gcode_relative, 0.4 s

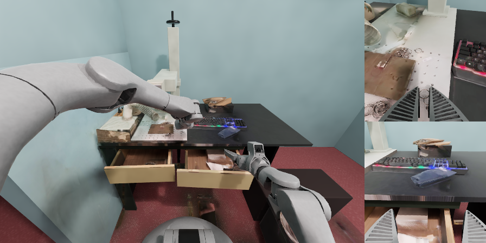R 423 -270 9, 91 0 -41, 0 -100 0, 119. L 612 43 38, 69 18 -70, 24 -97 -1, 17. Base. Camera -121 26 510, 87 0 -50, 0 -100 0

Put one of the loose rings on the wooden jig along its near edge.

T1 G91 G1 X0.0 Y0.0 Z0.0 A0.0 B0.0 C0.0 S118.7
T2 G91 G1 X-10.4 Y18.3 Z9.6 A-0.2 B-0.3 C-4.3 S3.0
